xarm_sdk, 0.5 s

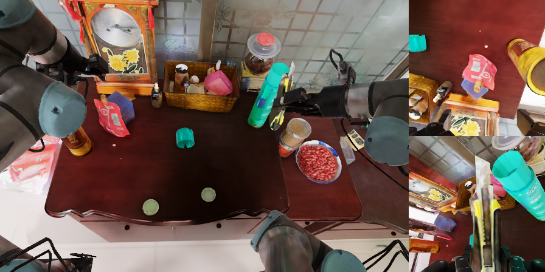R 408 -251 414, 42 60 -68, 6 -76 -64, 41. L 481 270 415, 36 -6 -93, -12 99 -11, 88. Camera -10 14 959, 51 -8 -86, -3 -100 8
right.set_servo_cartesian([408.2, -251.4, 414.0, -136.6, -20.9, -14.2])
right.set_gripper_position(402)
left.set_servo_cartesian([480.8, 269.5, 415.3, -173.1, 20.4, -170.8])
left.set_gripper_position(849)

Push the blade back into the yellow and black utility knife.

right.set_servo_cartesian([408.2, -251.5, 413.8, -136.6, -20.9, -14.2])
right.set_gripper_position(13)
left.set_servo_cartesian([565.5, 50.5, 460.8, -157.7, 29.5, -183.9])
left.set_gripper_position(850)
